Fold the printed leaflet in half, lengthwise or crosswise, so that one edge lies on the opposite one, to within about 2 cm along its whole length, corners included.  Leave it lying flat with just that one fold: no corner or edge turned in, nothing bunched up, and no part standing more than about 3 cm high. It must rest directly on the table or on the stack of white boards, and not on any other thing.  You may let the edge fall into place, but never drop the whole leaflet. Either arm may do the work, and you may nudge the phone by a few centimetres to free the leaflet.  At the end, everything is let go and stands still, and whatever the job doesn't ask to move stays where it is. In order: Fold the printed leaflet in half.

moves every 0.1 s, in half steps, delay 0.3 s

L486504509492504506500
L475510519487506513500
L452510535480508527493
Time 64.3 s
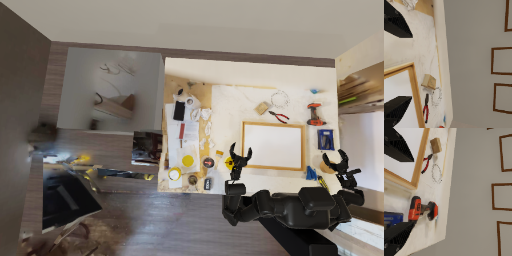C583 R750830249477526594597501523108e740848119 L592830262533526591594499466108e576846131

L440518542472512536493
L429514550468510544487e360394604
L429520550467510546490e376366599
L429524546467508552486
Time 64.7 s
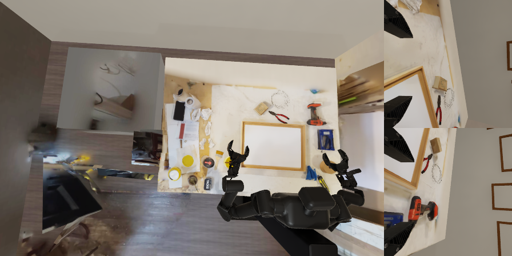C583 R750830249477526594597501523108e740848119 L588834265534539586592504461108e565843139

L426530542467504556490
L428528538469504558485
L428526534471502560489e475332586
L439524522477500549488
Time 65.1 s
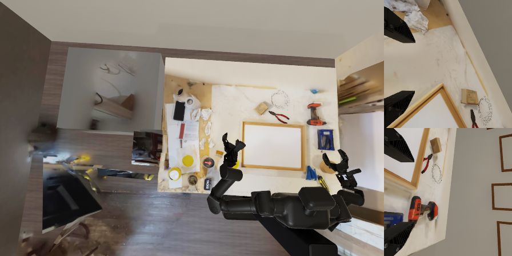C583 R750830249477526594597501523108e740848119 L571838276518570569583527451092e539814162

L445518515482500541492
L441520511481500547487
L433522512479500555490
L422526509475502560483
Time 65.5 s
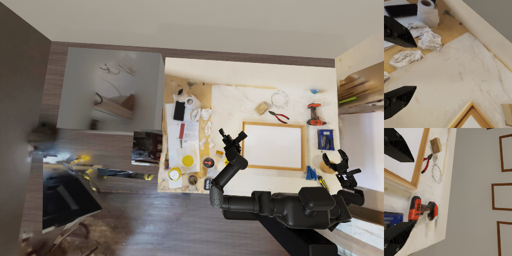C583 R750830249477526594597501523108e740848119 L558843282490582556568547444078e535784180

L418526503473504560487
L406524497467506558479
L395526490463508556485
L387520483457510545482
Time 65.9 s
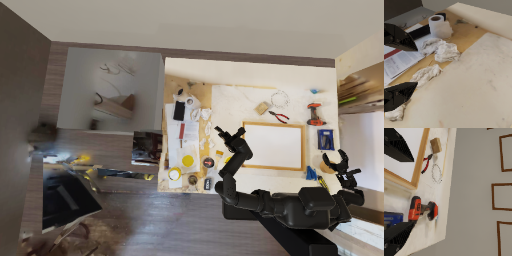C583 R750830249477526594597501523108e740848119 L546845285462580546549560437065e542763193

L384520477450510533489e571454548
L378506477451510521493e560460533
L382502477451508513500
L397498478454506507500
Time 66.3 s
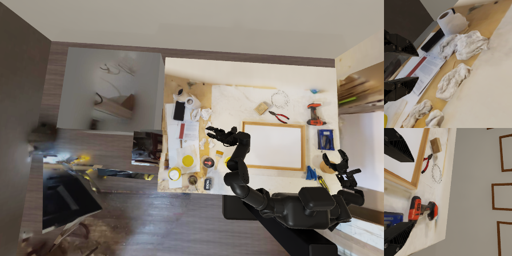C583 R750830249477526594597501523108e740848119 L525851284435571528520551416042e557754209

L415498485458506502500
L433498488468504500500
L445496491474502500500
L461498492480500499500
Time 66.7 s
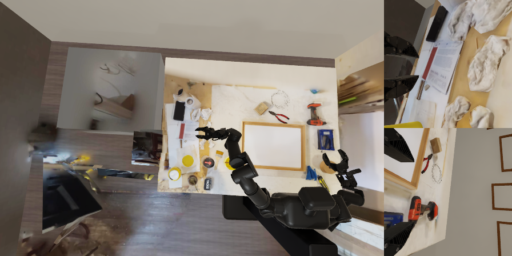C583 R750830249477526594597501523108e740848119 L505852280432573508510520403038e566750215

L468498496486500501500
L482500497492500500500
L490500499
L496500498
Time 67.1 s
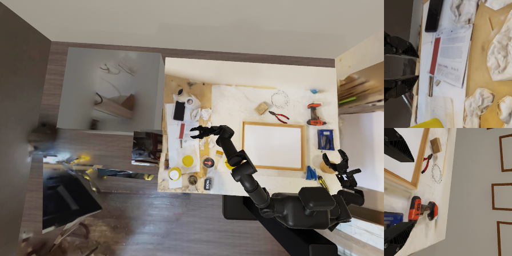C583 R750830249477526594597501523108e740848119 L496852279433574496509502400038e566753218

hold
hold
hold
hold
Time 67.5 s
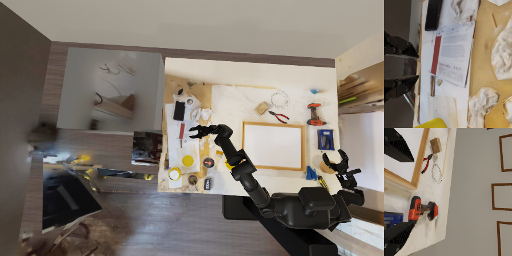C583 R750830249477526594597501523108e740848119 L494852279433574494509500400038e566755219

L485534481
L470566462500502500500
L469588452
L473588457
L487568475
L495548490
L502522504
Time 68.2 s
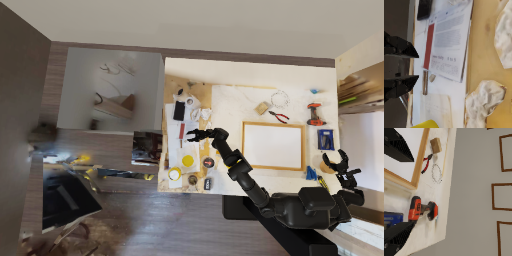C583 R750830249477526594597501523108e740848119 L489862273433574495508500400038e562759218

L502510502
L502502506
L504500506
L504500506
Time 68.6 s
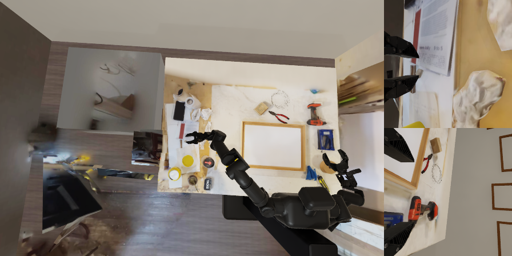C583 R750830249477526594597501523108e740848119 L487873269433574494508499400038e561766219

L504500504
L504500504
hold
hold
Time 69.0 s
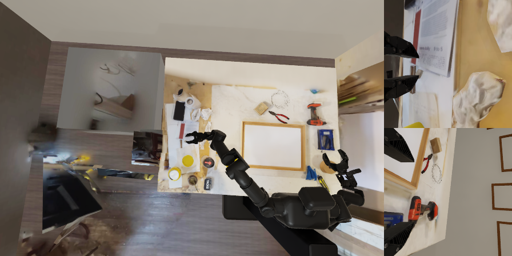C583 R750830249477526594597501523108e740848119 L487873270433574494508499400038e561766219

hold
L502508502500502500500
L504516504
L502516502500502500495
L500512500500502500495
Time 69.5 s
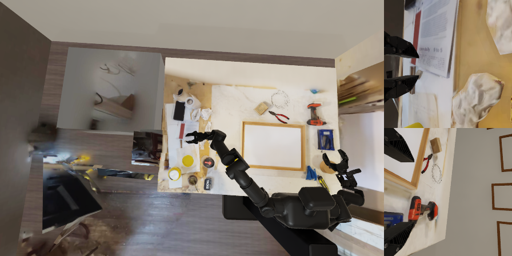C583 R750830249477526594597501523108e740848119 L487873270433574495508500400038e561766220

L498504500500500500464
L498502498500500500466
L498504494498500500477
L500504496498500500492
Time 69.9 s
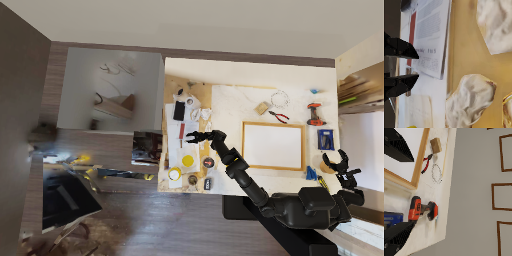C583 R750830249477526594597501523108e740848119 L488875271433574496506501400029e561768220

L500504496498500500492
L500502496498500500492
L500502496
L500502496
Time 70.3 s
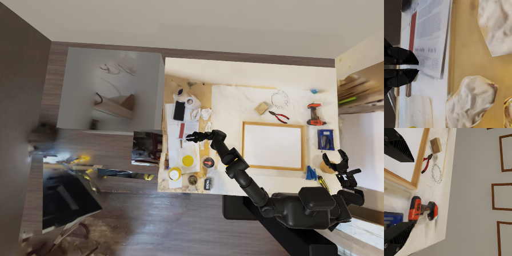C583 R750830249477526594597501523108e740848119 L488875271433574496506500400010e561767220

L500502496
L500502496
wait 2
L500490494500498498492
L500478494
L496458492
L496444492
L496434496
L496434498
L494432508
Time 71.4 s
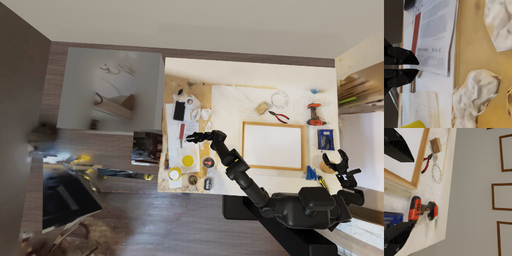C583 R750830249477526594597501523108e740848119 L488872269434575495507499400010e560764219

L497432516
L498444534
L497456548
L502478562506500502492
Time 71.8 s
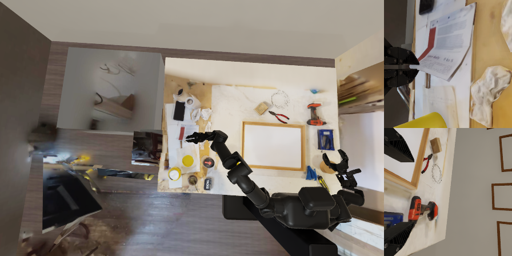C583 R750830249477526594597501523108e740848119 L488859269434575494507499400010e561756215

L506494570506500502492
L506512564506500500492
L505520560e504552526
L505530552
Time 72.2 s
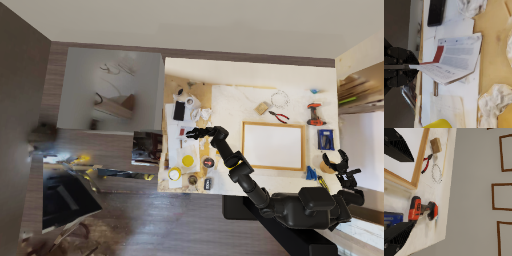C583 R750830249477526594597501523108e740848119 L488853277434575495508500400010e563757217

L505536550504500502492
L505542544504500502492
L504544540
L502540530504500500492
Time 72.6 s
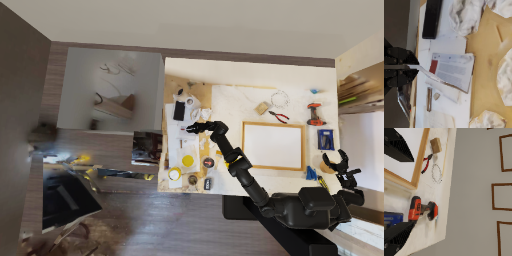C583 R750830249477526594597501523108e740848119 L489858288434575496508502400010e565767223

L501534524
L503524520
L503516516
L503506510
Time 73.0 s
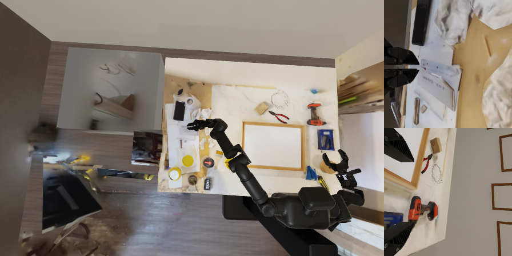C583 R750830249477526594597501523108e740848119 L490867294434575497508503400009e567779227

L500498508
L500494508
L502494508
L502494506
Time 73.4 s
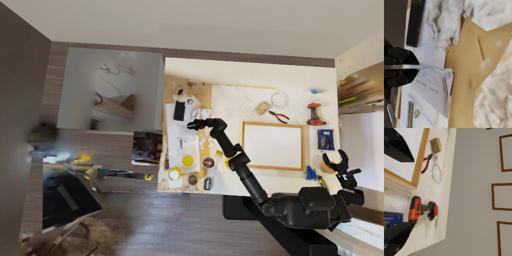C583 R750830249477526594597501523108e740848119 L490871295434575497508503400009e568785228

L502494506
L502496506
L500498504
hold
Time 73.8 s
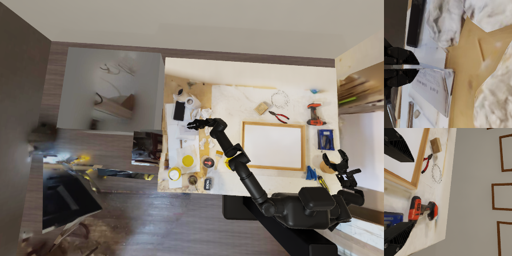C583 R750830249477526594597501523108e740848119 L490870296434575498508504400009e568785228

hold
hold
L500498500500500500522
L500498500500500500522
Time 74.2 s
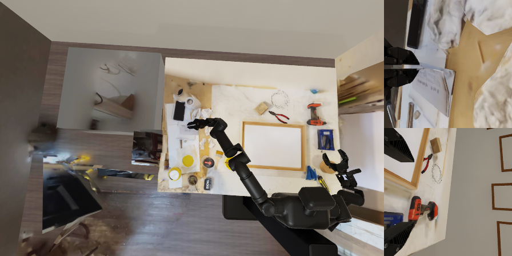C583 R750830249477526594597501523108e740848119 L490870296434575498508504400009e568784228

L504476496500500500518
L509454489500500500508
L515432479
L522426471
L524436469
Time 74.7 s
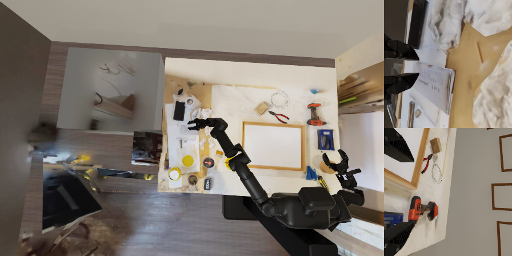C583 R750830249477526594597501523108e740848119 L492867296434575498508505400029e568780228

L522448471
L513472483
L502488494
L496500494
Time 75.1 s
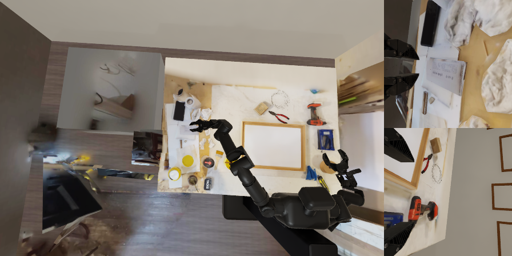C583 R750830249477526594597501523108e740848119 L496855291434575498508505400030e567764224

L496500494
L496500496
L496500496
L496500496
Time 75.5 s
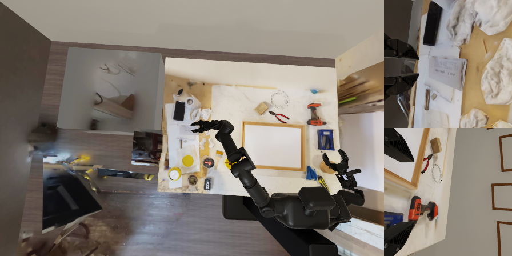C583 R750830249477526594597501523108e740848119 L498853290434576499508505400030e567760222

hold
hold
hold
hold
hold
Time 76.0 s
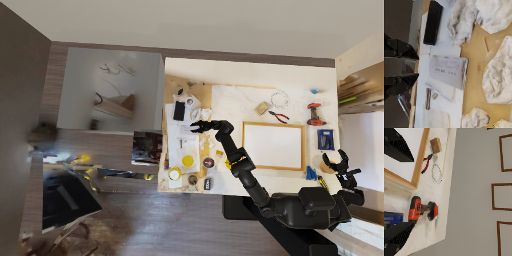C583 R750830249477526594597501523108e740848119 L497852290434575498508505400030e567760222

hold
hold
hold
hold
